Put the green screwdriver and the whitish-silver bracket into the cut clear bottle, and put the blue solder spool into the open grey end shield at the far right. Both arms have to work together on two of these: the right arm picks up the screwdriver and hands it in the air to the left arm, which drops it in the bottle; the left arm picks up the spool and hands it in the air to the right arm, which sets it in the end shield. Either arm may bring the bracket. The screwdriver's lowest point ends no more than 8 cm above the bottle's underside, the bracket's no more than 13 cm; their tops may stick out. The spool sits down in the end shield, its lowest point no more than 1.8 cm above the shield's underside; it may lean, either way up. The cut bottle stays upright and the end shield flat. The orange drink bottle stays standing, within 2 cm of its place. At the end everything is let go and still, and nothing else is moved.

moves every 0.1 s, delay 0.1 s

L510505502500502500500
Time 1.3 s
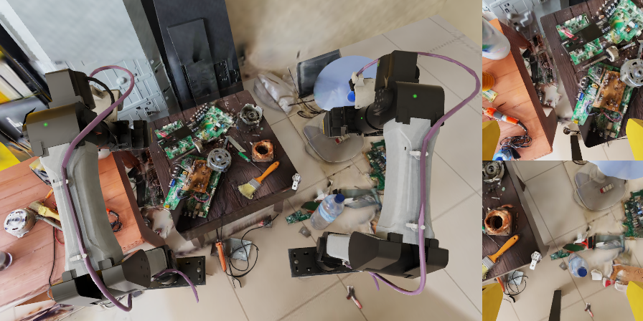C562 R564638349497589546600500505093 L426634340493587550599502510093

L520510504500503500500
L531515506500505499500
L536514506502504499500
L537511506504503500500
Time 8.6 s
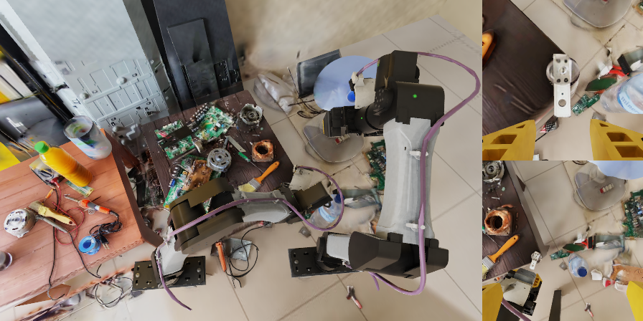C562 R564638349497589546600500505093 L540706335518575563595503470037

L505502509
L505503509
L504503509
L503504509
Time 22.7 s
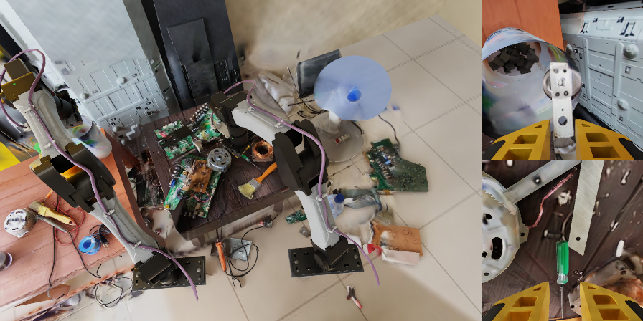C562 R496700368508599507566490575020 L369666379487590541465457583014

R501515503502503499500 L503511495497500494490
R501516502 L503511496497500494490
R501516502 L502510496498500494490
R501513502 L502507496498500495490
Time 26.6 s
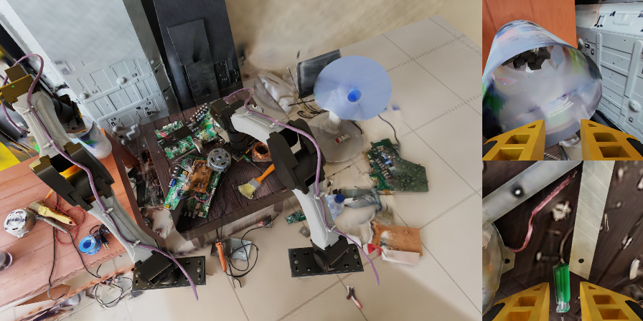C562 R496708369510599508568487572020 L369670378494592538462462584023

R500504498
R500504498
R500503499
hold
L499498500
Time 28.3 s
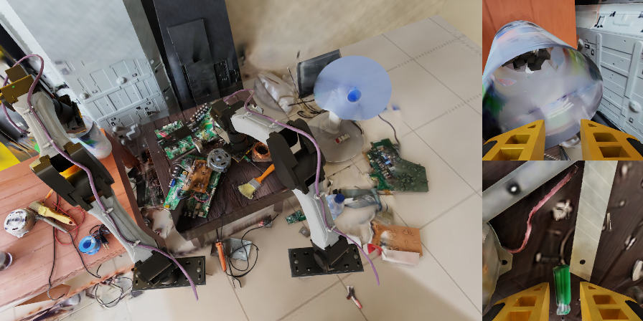C562 R497709369510599508568487572020 L369670378494592538462462584023

R499501499499500501480
R500501500499500500490
R501501500499500500490
R501501500499500500490
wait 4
R499493501501500501490 L499488500503500501500
R499485500 L497476500506500503500
R498469500502500502490 L498458500511503507500
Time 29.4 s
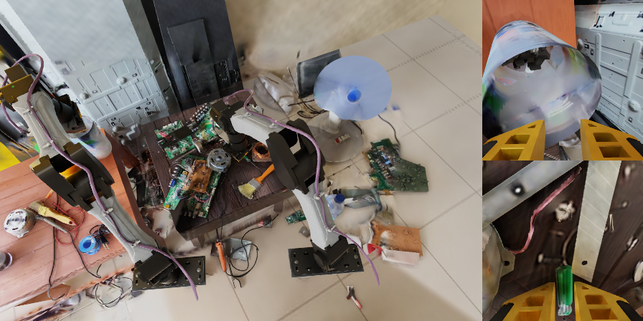C562 R496709369510599508568487573011 L369669378493592539462462584023

R498454499503500503490 L498443500515505510500
R497440499505500504490 L506450502516511511500
R497430497506500504490 L515466504515517510500
R499436496505500504490 L514488506510516506500
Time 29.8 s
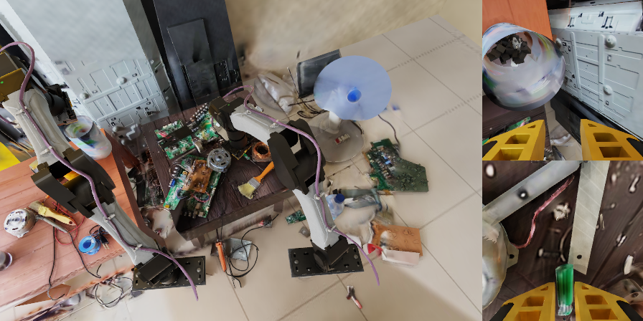C562 R496705370509599509568487572011 L371654376486586550469449580023

R498434495505498506490 L518496511510520506500
R498437492504496507490 L524497514511523507500
R497441491502492510490 L532495512513526509500
R494443492502489513490 L536487513516528511500
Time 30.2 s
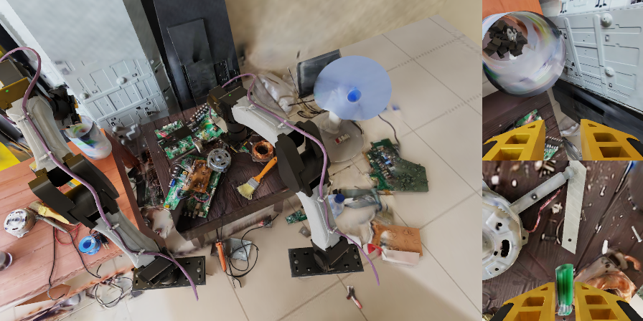C562 R495694370506599512567488573011 L376655375491583556483444581023

R493448493501487516490 L539483515519529512500
R492452494501486517490 L539484515520529512500
R494454496501486517490 L538488514520528512500
R493454497502486518490 L538489513520528513500
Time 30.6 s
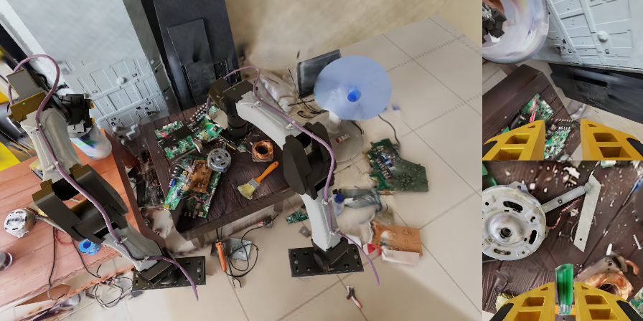C562 R492687369494599509559497580011 L388654375498575566506434575023

R491453496503486518490 L539489512521528513500
R490452496504485519490 L539488511522527514500
R489451496505485520490 L539487510523527514500
R489451497505485521490 L539486509523527514500
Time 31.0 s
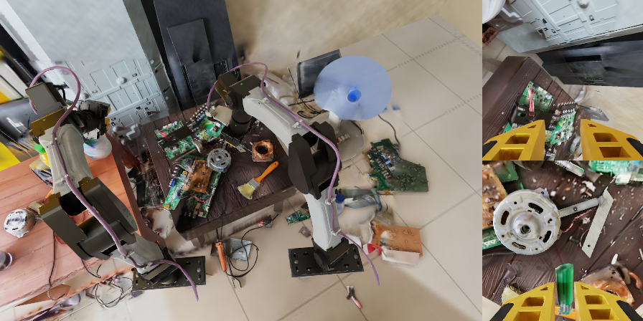C562 R490684368481598504549506587011 L400655374507565575528426561023

R489451497506486521490 L539486508523527514500
R489451497506485521490 L540486507523527514500
R488451496507485521490 L541487505524526514507
R488450496508485522490 L542488503524526514507
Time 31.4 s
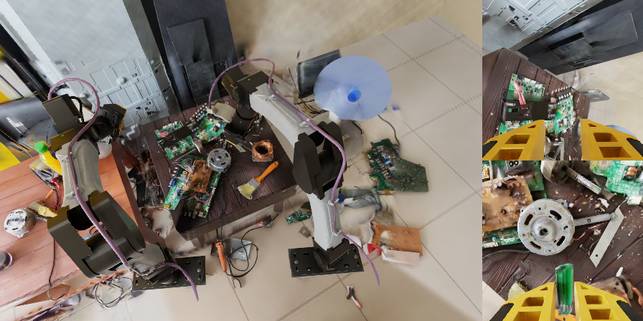C562 R489680367468595498538514592011 L411655373517554582547422542024

R488449496508486522490 L542488502524526514507
R488449497509486523490 L542487501525526515500
R488450497509486523490 L542487500525526515505
R487451496509486523490 L542488498525525515500
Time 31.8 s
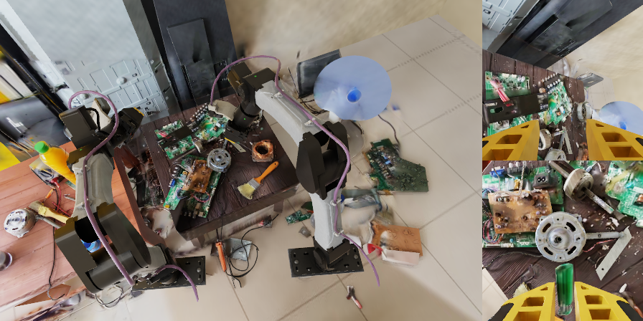C562 R486676366455589493525519595011 L423656372529543585561423518032

R488451496509486524490 L542488496525525514505
R488450495509486524490 L542488495526525514500
R488450495510486524490 L543489493526525514505
R489450494510486524490 L543489492526525514500
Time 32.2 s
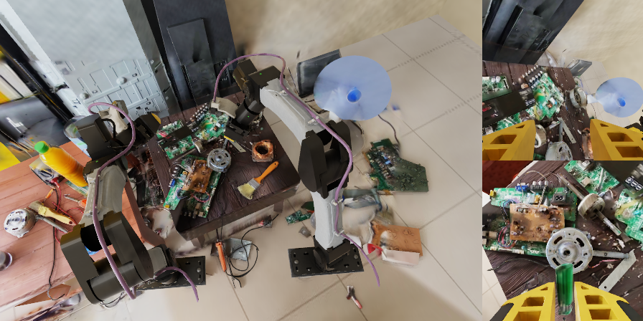C562 R484672365444582488511522597011 L434657370542532585570429492038

R488450493510486524490 L543489490526525514505
R489451493510486525490 L543489488526524514500
R490451493510487525490 L542491486527524513500
R490451493510487525490 L542492485527524513500
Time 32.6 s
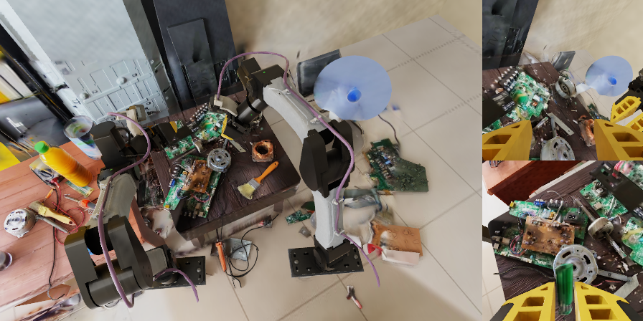C562 R482668364433572482497521598011 L446658366556523580573441466043

R491453493510488525490 L541493484527523512500
R491454492509488524490 L540492483527523512500
R493459494508491520490 L530492487521518509500
R494461493508491519490 L526492488520516509500
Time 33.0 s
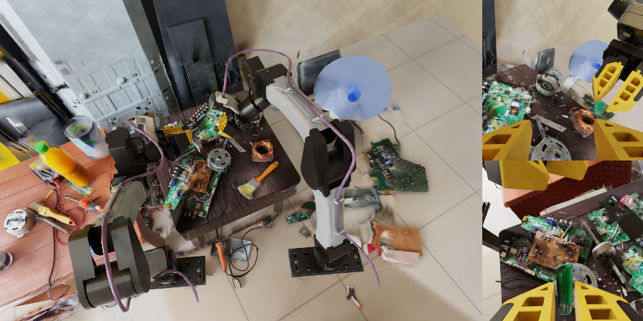C562 R479663363424561478484516597011 L458658362568514572569457442043

R495463494507492518490 L524494489519515508500
R496464494507493518490 L525498488517515507500
R497467495505494515490 L520499490514513506500
R497469496505495514490 L517500493512511505500
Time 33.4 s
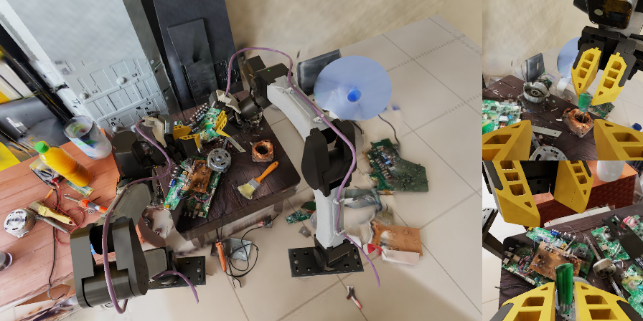C562 R478660362420554474477511597011 L464657359575509565565471430043

R497470496505495513490 L515502495510511505500
R497471496504496513490 L516504495509511504500
R498472497504496513490 L515506496507510504500
R498474497503497512490 L514507497507510504500
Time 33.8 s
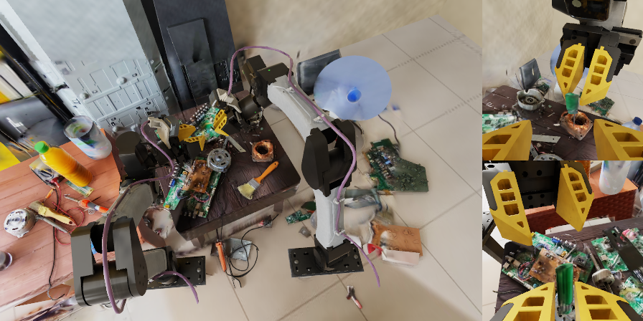C562 R477657361417549472472507596011 L468655358579506561561480423043

R499475497503497512490 L514507497506510504500
R499476497503497511490 L512508498505509504500
R500478497502497510490 L509507498504507503500
R500479498502498508490 L507506499503506502500
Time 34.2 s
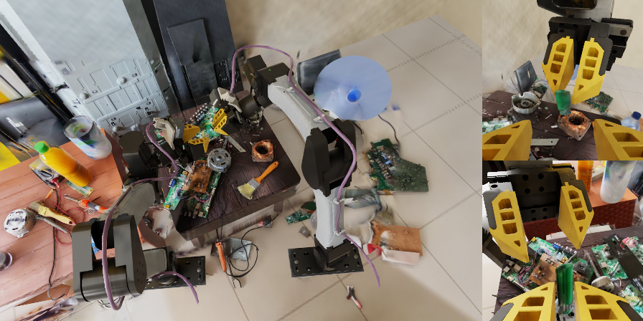C562 R477656361416545471470505595011 L470656357582506558558486420043

R500480498502499507490 L505506500502505501500
R500480499502499507490 L505506500501505501500
R500479499502499507490 L505506500501505501500
R501481499502499506490 L505507500500505500500
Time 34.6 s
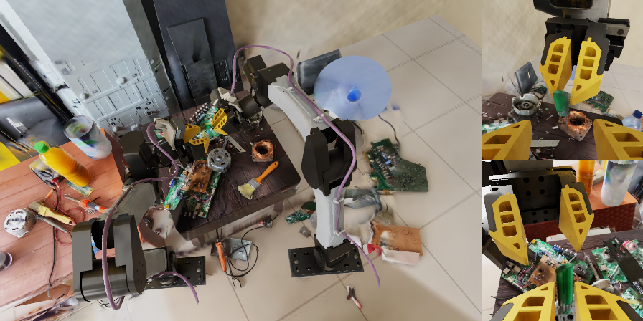C562 R476655361415544470469504595011 L471656357582506557557488419043

R501485498502499505490 L504505500500504500500
R501490497 L502501500501503500500
R501494496 L501498499
R501495496 L501498500
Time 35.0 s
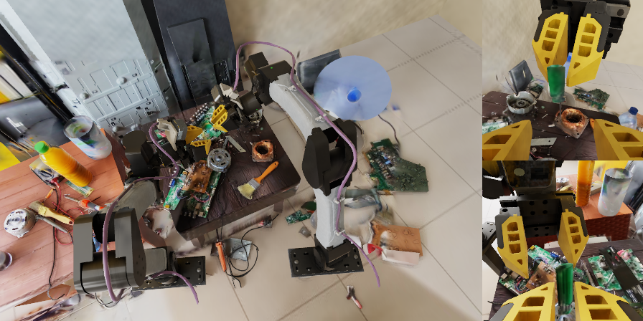C562 R476652362413540470468501595011 L472658357584506554554487417043

R501496497 L500498501
R501496497 L500499502
R501496497
R501496497
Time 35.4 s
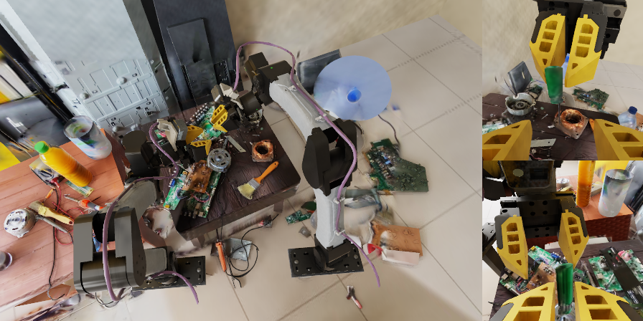C562 R476652361413539470468501595011 L472657356584505553554488416043

R501497498 L499498501
L499498501
L499498501
R500503500 L499498501
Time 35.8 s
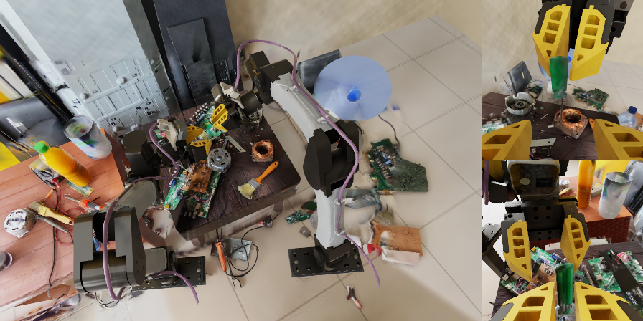C562 R477650361413539471468500595011 L472658357584506553553488416043

R500503500 L499498501
R500503500
R500503500
R500503500
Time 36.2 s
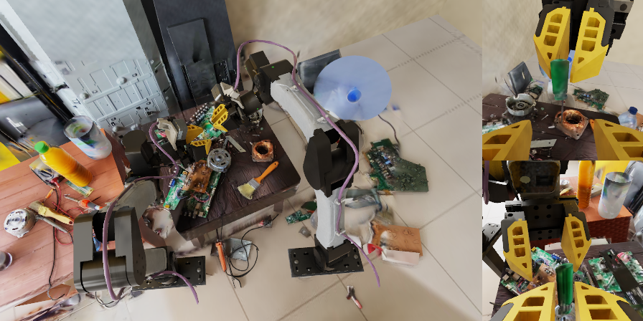C562 R477650361413539471468500595011 L472657357584505553553488416043

R500503500
R500503500
R500503500
R500503500 L505500503
R500503500 L509500506
R500503500 L514500510500499501500
R500503500 L515502513
R500502501 L511503513499497501500
L508504512499496500500
